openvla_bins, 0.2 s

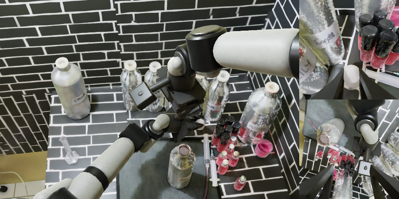R 63 16 727, -1 59 81, -44 -73 53, 52. L 149 71 969, 83 3 56, 29 83 -47, 20. Camera 904, 0 -56 -83

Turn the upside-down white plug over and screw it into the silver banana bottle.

125 111 130 117 126 136 148 112 121 111 155 114 140 22
